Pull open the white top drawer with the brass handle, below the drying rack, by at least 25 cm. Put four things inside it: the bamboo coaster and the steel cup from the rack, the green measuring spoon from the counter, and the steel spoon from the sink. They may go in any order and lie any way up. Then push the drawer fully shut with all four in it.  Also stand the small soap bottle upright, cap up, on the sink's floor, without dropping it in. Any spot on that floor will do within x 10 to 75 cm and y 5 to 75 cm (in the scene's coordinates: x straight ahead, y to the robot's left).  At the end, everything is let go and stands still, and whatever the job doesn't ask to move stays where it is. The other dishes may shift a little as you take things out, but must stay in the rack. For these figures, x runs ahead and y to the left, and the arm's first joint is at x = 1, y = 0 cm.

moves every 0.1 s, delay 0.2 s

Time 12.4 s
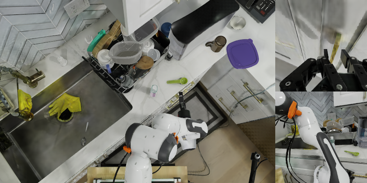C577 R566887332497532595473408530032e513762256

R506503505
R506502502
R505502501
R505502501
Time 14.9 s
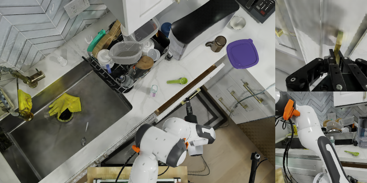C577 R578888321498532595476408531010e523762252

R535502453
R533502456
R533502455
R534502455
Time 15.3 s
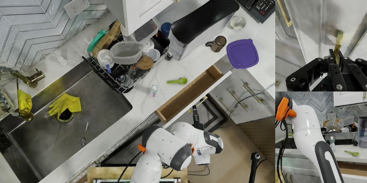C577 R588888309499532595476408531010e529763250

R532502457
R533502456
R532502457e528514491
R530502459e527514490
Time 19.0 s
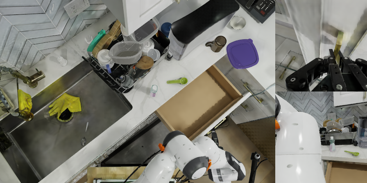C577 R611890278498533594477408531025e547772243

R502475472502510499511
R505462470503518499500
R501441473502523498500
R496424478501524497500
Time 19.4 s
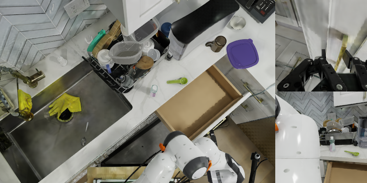C577 R610890271501535594480408534041e546769242

R494431490502519497500
R484423503501511496500e448415454
R476420510500504494500e444414438
R468416518497495493500
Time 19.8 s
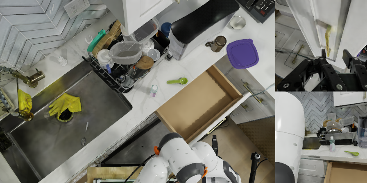C577 R609877265517538591484410540041e537755237

R474430516499495494500
R469430521499492493500
R464436523498488493500
R459435528496483492500
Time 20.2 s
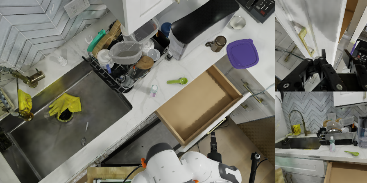C577 R603861270512545589475415546041e524737223

R456434534497481493500
R456435535497480493500
R456438535497480493500
R456442535496480492500
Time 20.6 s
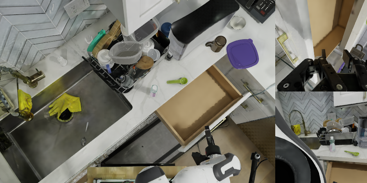C577 R589847279494556582457424549041e516727200

R458448534496481493500
R461455532496483493500
R469464525497487495500
R471468523496487495500
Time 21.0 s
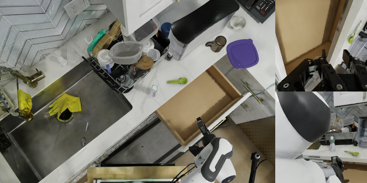C577 R577835289482564574442432544041e513725186

R470470523494486495500
R474473520495488495500
R471472522494488495500
R469473523493487495500
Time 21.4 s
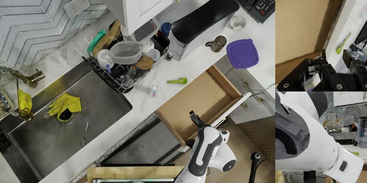C577 R569830295476571567432439541041e511724183

R472475520494488496500
R469475521493487496500
R466475521492486496500
R469478518492487497500
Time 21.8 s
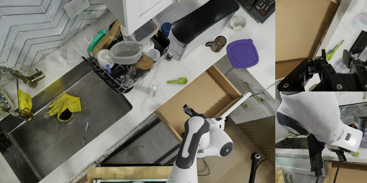C577 R561825302474578557423448536041e509724184

R467479520491487496500
R465481521490487495500
R468483520490488496500
R466484522489488495500
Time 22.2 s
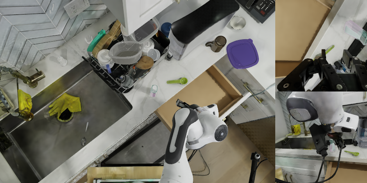C577 R550819309473586544414458529041e508724187

R465485523487488494500
R468487520488489494500
R466487521487489493500
R465488521487490492500
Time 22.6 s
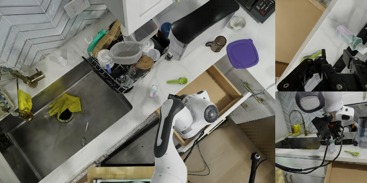C577 R541816315475591533408467523041e506723191

R469488518488491492500
R471490517488492492500
R475491513489494493500
R478492511490495494500
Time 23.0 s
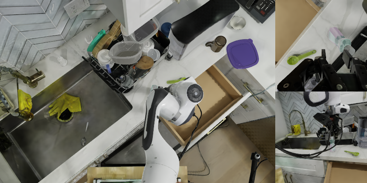C577 R532814321483596520403479516041e504724197

R481493508491496495500
R485493506492497496500
R487494504492497495500
R489495502492498495500
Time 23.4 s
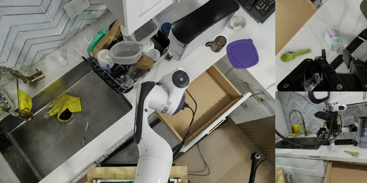C577 R526814325490599511401489512041e503725203

R489496502492498494500
R488496502492498494500
R488497501492498494500
R490496500493499496500
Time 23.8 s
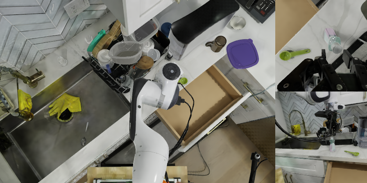C577 R524814326496600506401496510041e502725206

R493496499495499498500
R496495498496500500500
R498494496497500501500
R497494496
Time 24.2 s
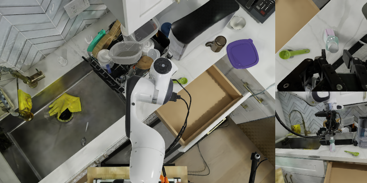C577 R522814327501600502400501508041e501726209

R497494495
R498495497
R498497498
R498499499
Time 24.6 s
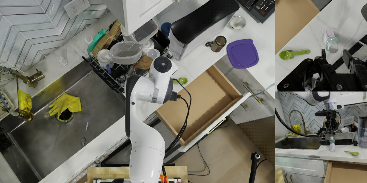C577 R522813326500600500400500508041e501726209

hold
hold
hold
hold
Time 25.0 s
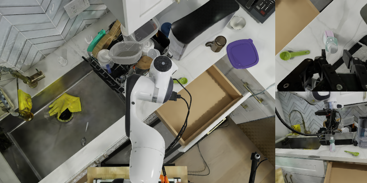C577 R521813326500600500400500508041e501726209

R498513500500502501519
R498526500500503501519
R499536500500503500517
R499539501501503500507
R499536501502503500500
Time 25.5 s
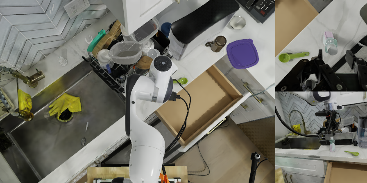C577 R521818326500600498401500511060e501727211

R499524501503502500500
R499519501504502500500
R499515500504502500500
R499515500503502500500
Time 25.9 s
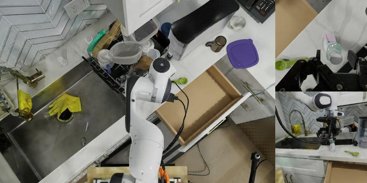C577 R521826326500600497401500513059e501727214

R499514500503501500500
R499514500503501500500
R499514501503501500500
R499514500503501500500
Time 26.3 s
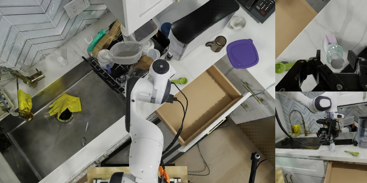C577 R521829326500600497401501514059e501728214

R500513500503501500500
R500510500503501500500
R500506500503501500500
R499504501503500500500
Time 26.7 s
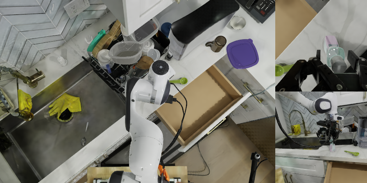C577 R521832326500600497401501515059e501728215

R499503501503500501500
R499503501504500501500
R500503501503500500500
R500503499
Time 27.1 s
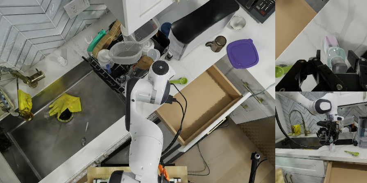C577 R521832326500600498401500516059e501728216

R499501498
R499499498
R499498497
R500497497
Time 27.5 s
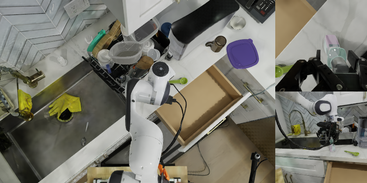C577 R521834326500600499401500516059e501728215

R500497498
R500498498
hold
hold
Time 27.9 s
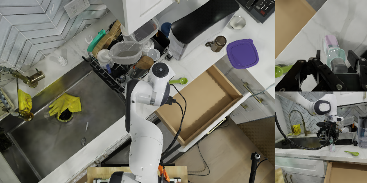C577 R521833326500600500401500516059e501728215

hold
hold
hold
R501500501500499500460
R501500501500499500460
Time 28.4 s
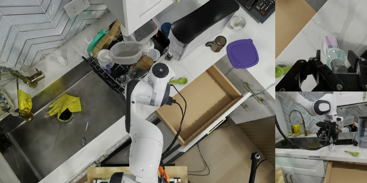C577 R521833326500600500401500516059e501727214

R501500501500499500460
R501499501500499500460
R501499501500500500463
R501499501500500500468
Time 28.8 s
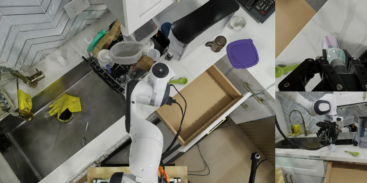C577 R521833326500600500401500515033e501727214

R500487497500500500468
R499474493500500500468
R493470480499501500490
R486470467498503500490
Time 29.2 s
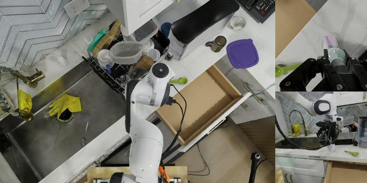C577 R521832326500600500401500515032e501727212

R480473457497504501490
R482482462498504500490
R476487462498505500490
R470489462498506500490
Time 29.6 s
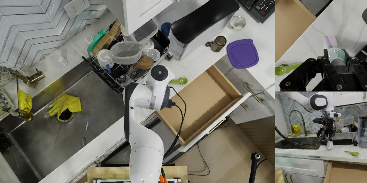C577 R517824318499600500401499515032e501725204

R464490459497507500490
R472491467498506499490
R470492469498506499490
R467494471498507499490
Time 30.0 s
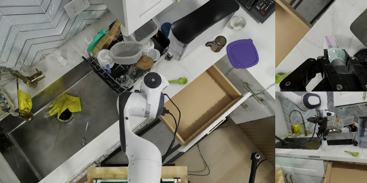C577 R509822310499600499402499518032e501723196

R461495470498508499490
R468496476498507499490
R466497477498507499490
R465498478498508499490
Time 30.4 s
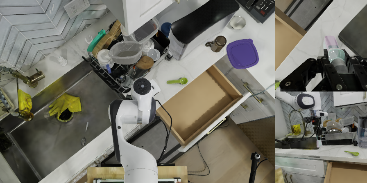C577 R497821304499600498402499522032e500723189

R459500478498508499490
R467499482498507499490
R464501483498507500490
R462503485499508500490
